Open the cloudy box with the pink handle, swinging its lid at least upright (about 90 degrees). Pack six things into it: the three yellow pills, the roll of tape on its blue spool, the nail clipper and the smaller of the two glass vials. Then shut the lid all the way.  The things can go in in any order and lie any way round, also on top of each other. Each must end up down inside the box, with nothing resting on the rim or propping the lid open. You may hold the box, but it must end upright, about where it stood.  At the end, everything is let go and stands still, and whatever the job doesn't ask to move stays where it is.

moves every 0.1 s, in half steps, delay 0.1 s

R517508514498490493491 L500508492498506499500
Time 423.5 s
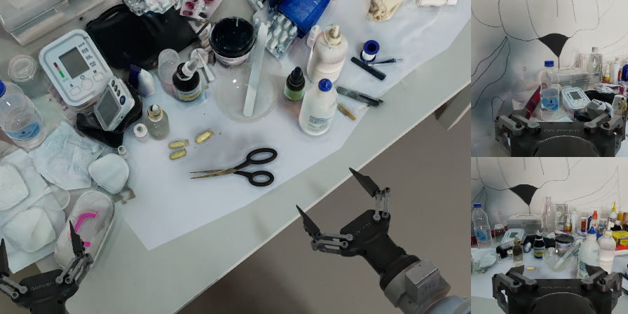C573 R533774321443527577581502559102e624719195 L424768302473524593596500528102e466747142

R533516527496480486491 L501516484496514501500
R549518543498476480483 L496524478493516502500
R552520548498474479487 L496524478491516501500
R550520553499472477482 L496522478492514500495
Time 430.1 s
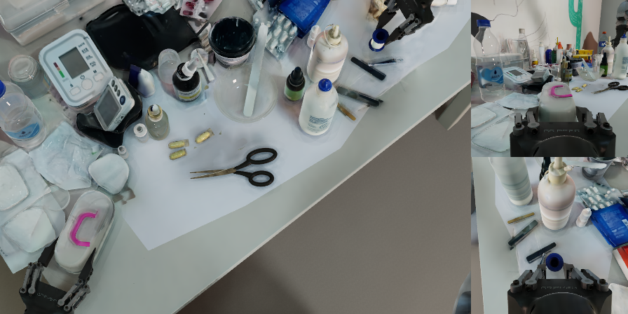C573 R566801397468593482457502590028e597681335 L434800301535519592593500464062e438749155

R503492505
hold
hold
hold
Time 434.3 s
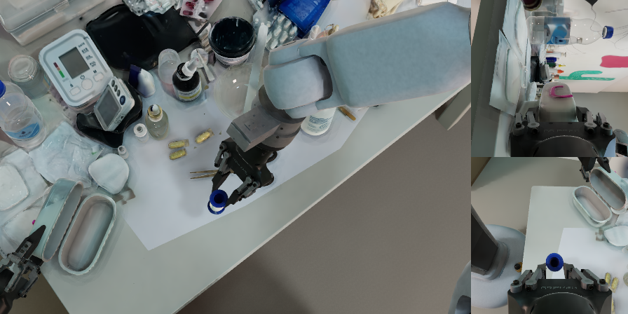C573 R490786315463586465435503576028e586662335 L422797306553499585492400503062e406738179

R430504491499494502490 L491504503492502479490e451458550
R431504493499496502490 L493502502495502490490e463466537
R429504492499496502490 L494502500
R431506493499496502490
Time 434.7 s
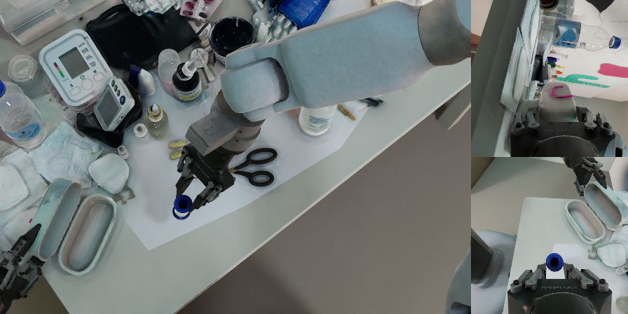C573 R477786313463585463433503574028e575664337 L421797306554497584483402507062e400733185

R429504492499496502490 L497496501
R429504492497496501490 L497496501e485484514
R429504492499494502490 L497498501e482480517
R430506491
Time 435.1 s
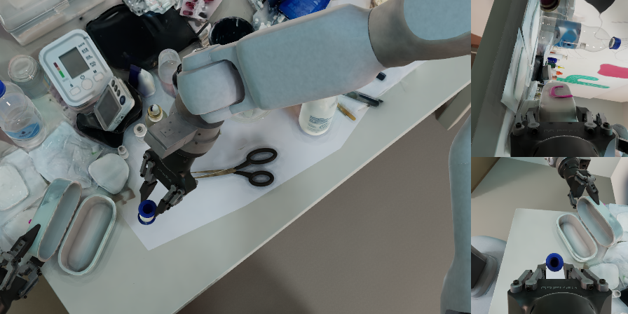C573 R463787311463584461430503572028e563668338 L421797306554497584483402507062e399732186

R429504486499496502490e448536498 L497498501
R431504487e453540498
R433504485499496502490 Le486484517
R442504484 Le483482520
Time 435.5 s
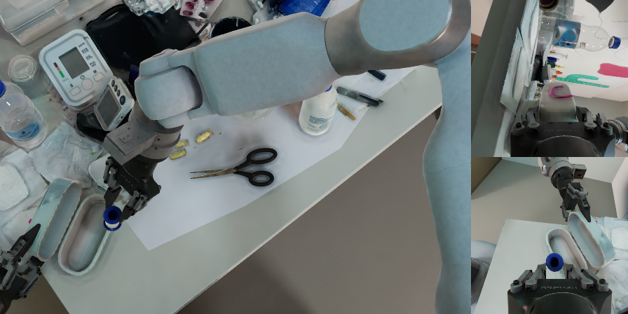C573 R447788307464584459428502569028e551675338 L421797306553496584483402507062e398731187

R454504488499498502490
R464504489e476526497
R471504491500498500490e484526497
R482502492
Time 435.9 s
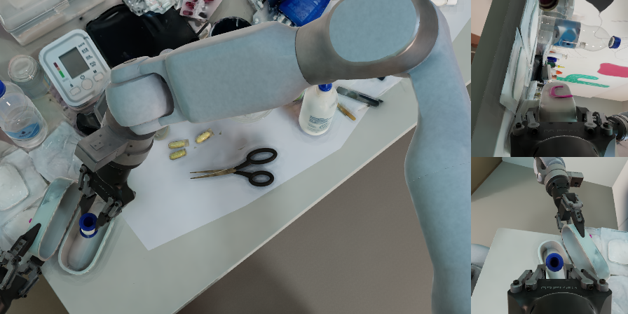C573 R439788305464583458427502568028e545678336 L421797306554497584483402507062e396729189

R485502495 Le488484517
R487504494 Le488484519
R486504491500498500490
R488504492
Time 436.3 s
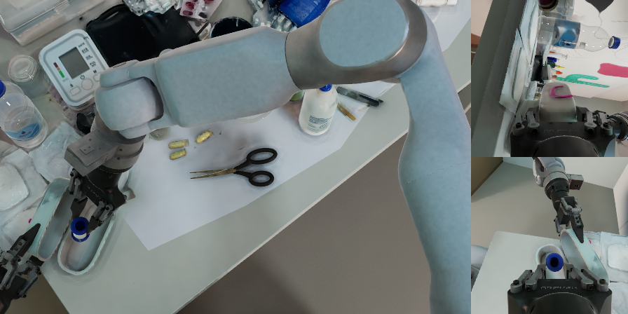C573 R436789304464583458426502567028e542681336 L421797306554497584483402507062e395727191

R488504492e494518498
R486504491e496520499
R492504493 Le491488516
Le491488514
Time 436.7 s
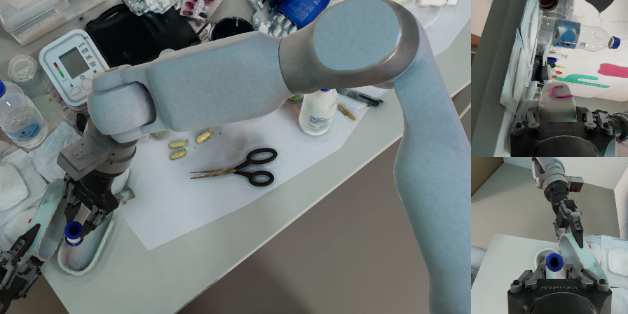C573 R434790302464583457426502567028e541683336 L421797306553497584483402507062e395727191

hold
hold
hold
hold
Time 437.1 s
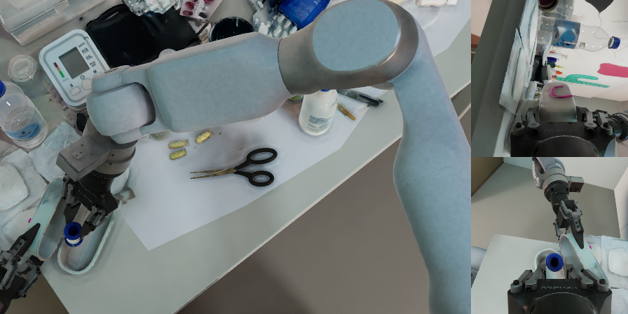C573 R434790302464583458426502567028e541683336 L421797306554497584483402507062e394726192

hold
hold
hold
hold
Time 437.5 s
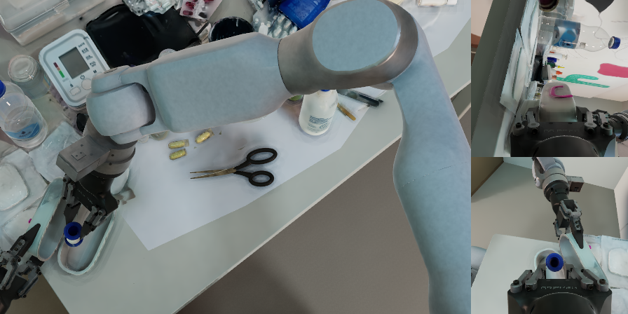C573 R434790302464583458426502567028e540683335 L421797306554497584483402507062e394726193

R496516486506498494490
R492534470514498488490
R496524474509498492490
R501524484
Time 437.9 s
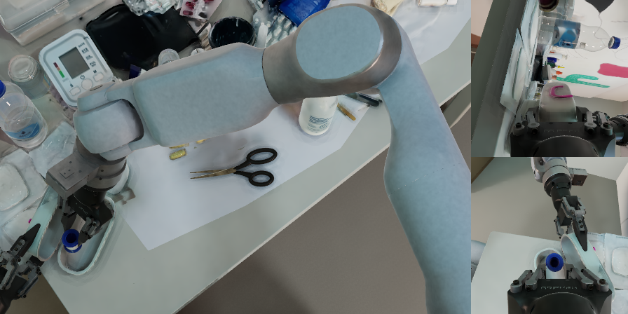C573 R433794298468587462425502567028e536684334 L421797306554497584483402507062e394726193

R501532496
R502536492501500498490
R500528494
R499522496e499524497
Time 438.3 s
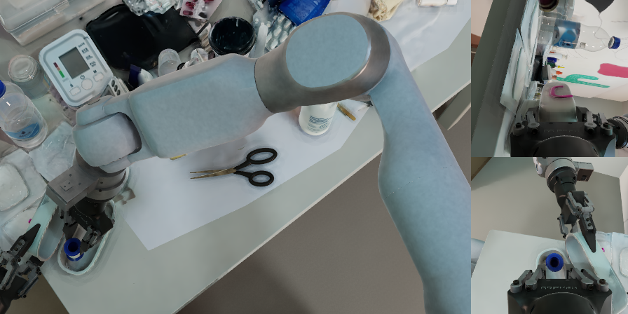C573 R433800297469587463426502567028e534687333 L421797306554497584483402507062e394726193

R501518498e500522500
R499514496
R498514499
R499514497501500498490
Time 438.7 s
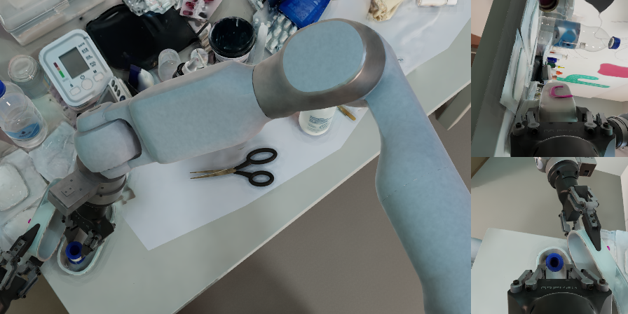C573 R433803297469588463426502567028e533690332 L420797306554497584483402507062e394726193

R499514497
R499508497
R501504498
hold
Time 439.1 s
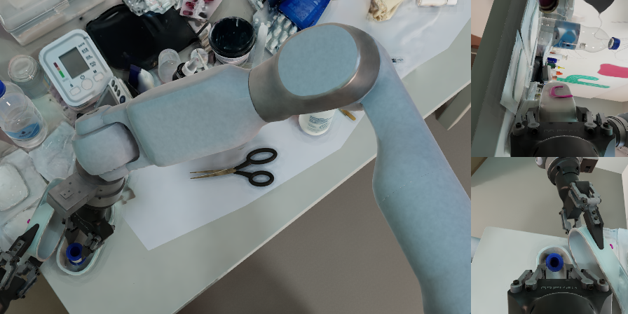C573 R433805296470588463426503567028e532691332 L420797306553497584483402507062e394726193

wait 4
R501500498500500500514
R501500498500500500510
R501500498500500500507
hold
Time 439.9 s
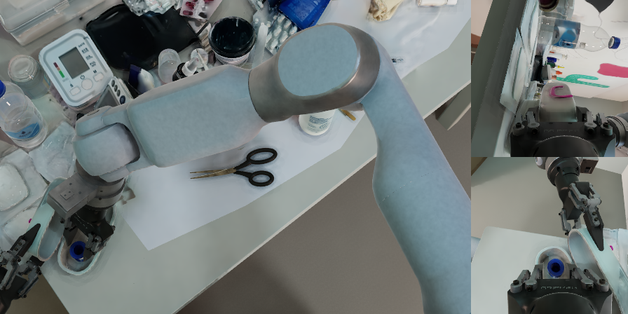C573 R432805296470588463426502567037e532691332 L421797306554497584483402507062e394726193

hold
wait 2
R501476503
R503452503502500501500
R519430525507502498500
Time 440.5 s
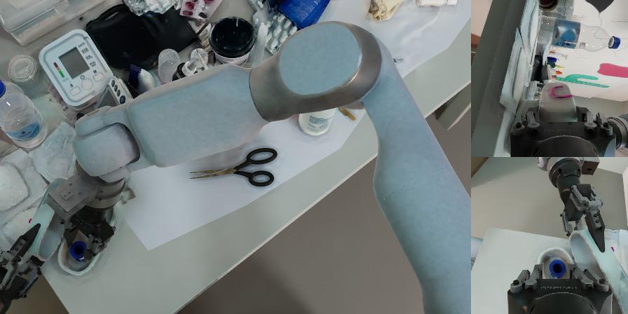C573 R433802296470588463426503567037e533689332 L421797306554497584483402507062e394726193

R537424541508506494500
R545446552506506494493
R547472552506504495493
R553486552506504495495
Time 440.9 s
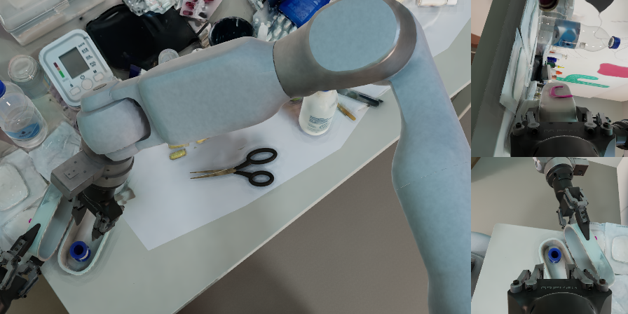C573 R440790304472591468428502569033e540679335 L421797306554497584483402507062e394726193

R552490554506504495494
R552494554504504493495
R552498554504506493500
R552498556506506495494
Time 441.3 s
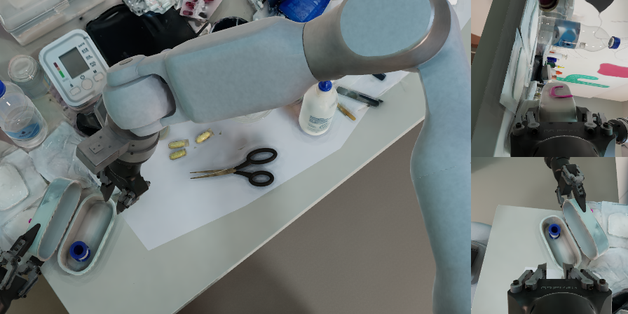C573 R451789314475593472430503572027e548674337 L421797306554497584483402507062e394726193

R554500555506504495495
R550500553506504495500
R550502553506504495500
R552504554506504494500
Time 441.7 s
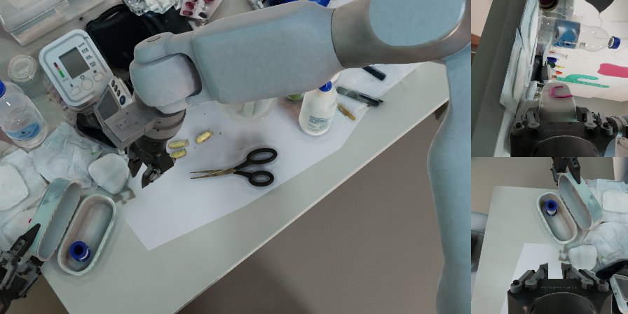C573 R461789325477594476433502574022e555671338 L421797306554497584483402507062e394726193

R552504554506506494500
R550506555506506495500
R552510556504504495500
R552510556504504495500
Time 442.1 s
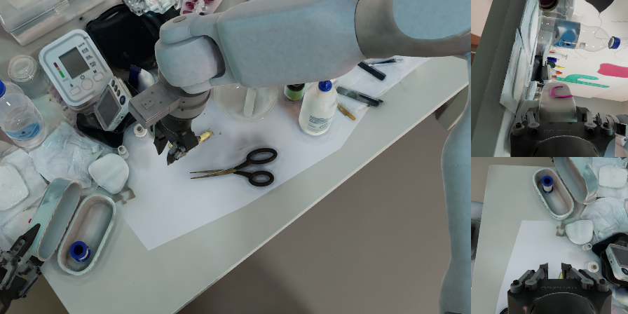C573 R473791336481596480435503576022e562669338 L421797306554497584483402507062e394726193

R549514557506506495500
R550518555506506494500
R550520553506506494500
R529512534
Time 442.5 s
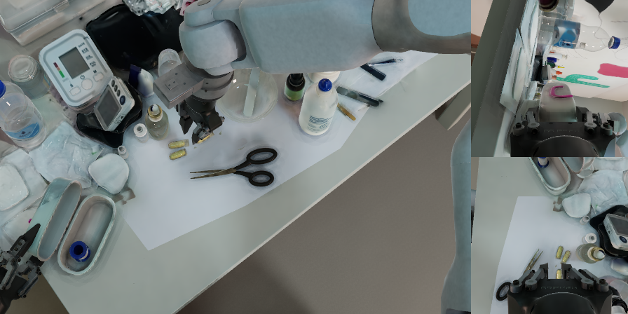C573 R481794345484597484438502578022e565669339 L421797306554497584483402507062e394726193

R521518526503504499500
R519528525503502497500
R525532527
R519524521503502497500
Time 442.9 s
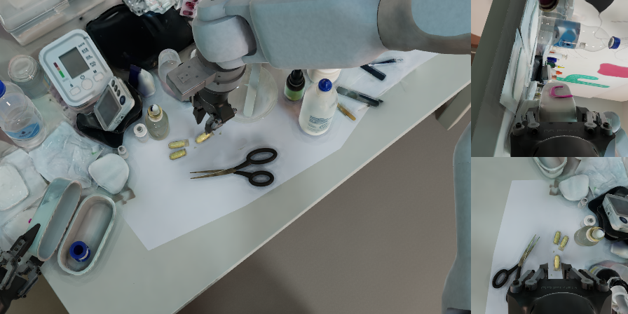C573 R487799351486598486439502579022e567671339 L421797306554497584483402507062e394726193

R514518517
R512516514
R510512514503502499500
R506512508
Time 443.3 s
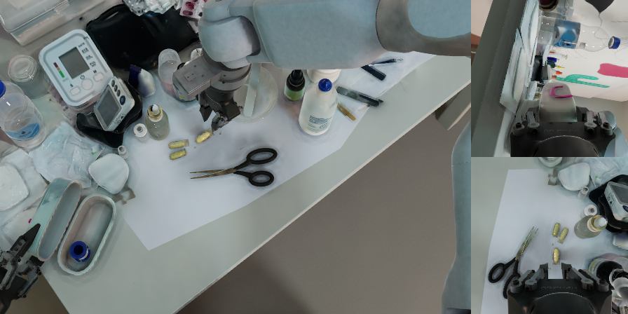C573 R488802353486598488440502580022e567672339 L421797306554497584483402507062e394726193

R501514504
R501516503
R499516502
R499510502
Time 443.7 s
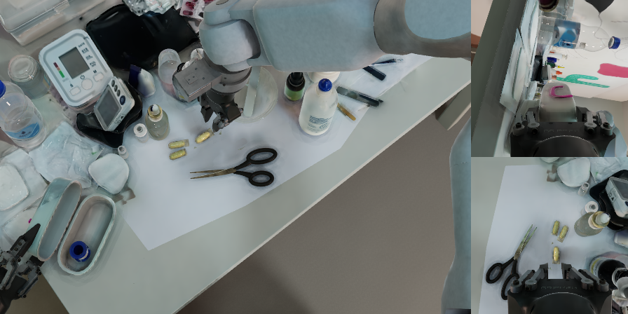C573 R489805353487598488441502580022e566674339 L421797306554497584483402507062e394726193

R501504503
R501500504
R501500504
R501500504
R501500504
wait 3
R498506499
R494510498
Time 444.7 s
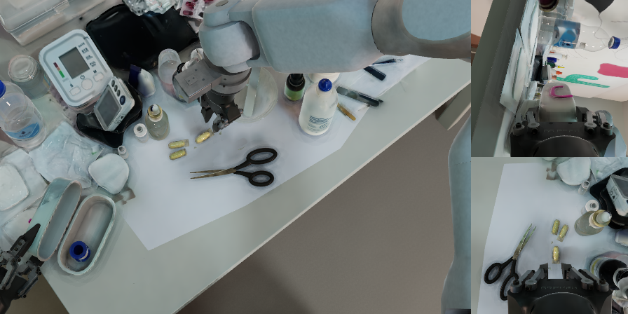C573 R488805354487598489441501580022e565675339 L421797306554497584483402507062e394726193

R495514496500502500500
R494514498
R493514496
R493508496
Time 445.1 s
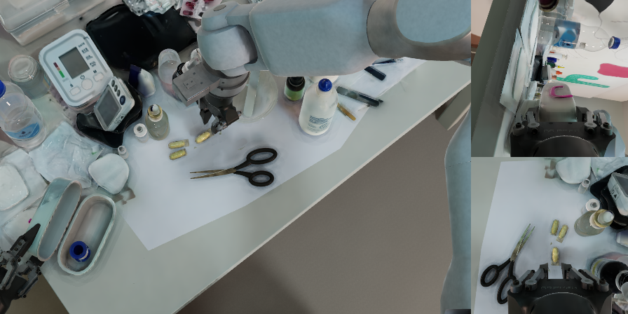C573 R488808354487599489441501581022e564676340 L421797306554497584483402507062e394726193

R493508496
R492510498498502499500
R493514496
R492514498
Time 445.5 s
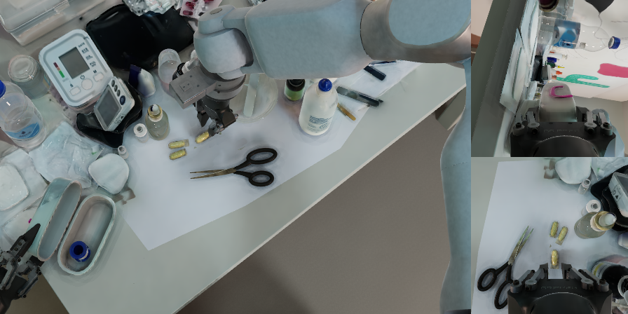C573 R487811353487598489441502581022e562678340 L421797306554497584483402507062e394726193

R493514496e484502499
R493508496e485498500
R500508500
R497508501
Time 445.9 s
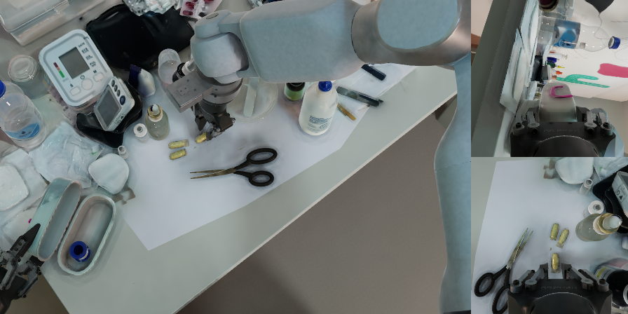C573 R485813353487598488441502581022e560679339 L421797306554497584483402507062e394726193

R499510497
R499510496
R499508497
R499508497
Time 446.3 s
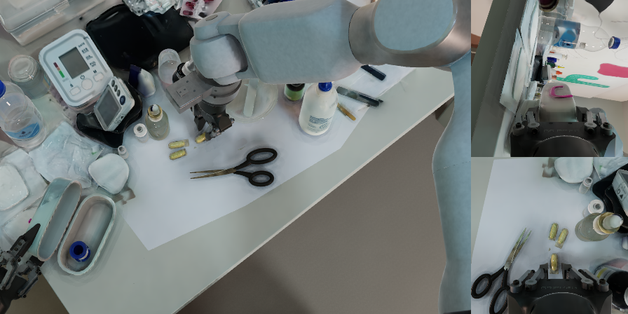C573 R485814353487598488441502581022e559680339 L421797306554497584483402507062e394726193

R499510497
R501510498
R500500500
R500500500
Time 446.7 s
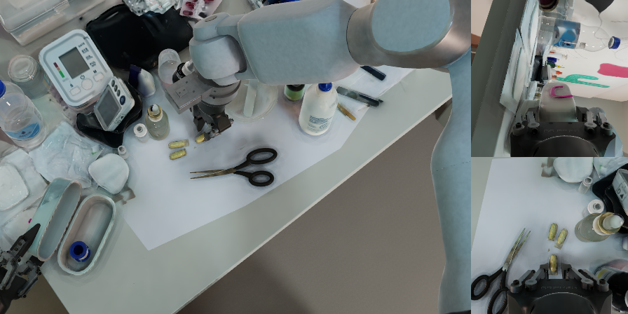C573 R485815353487598489442501581021e559680339 L421797306554497584483402507062e394726193

hold
hold
R501504496500500500495
R501508498500500500495
R501506496500500500480
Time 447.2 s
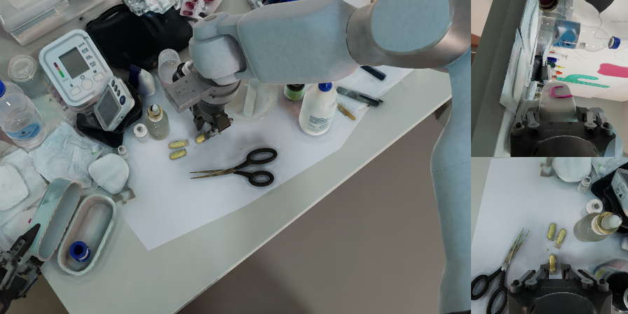C573 R485815353486598489442501581019e559681339 L421797306554497584483402507062e394726193

R504506495498500499482
R504504495498500499491
R504504495498500499492
R504504495500500500492
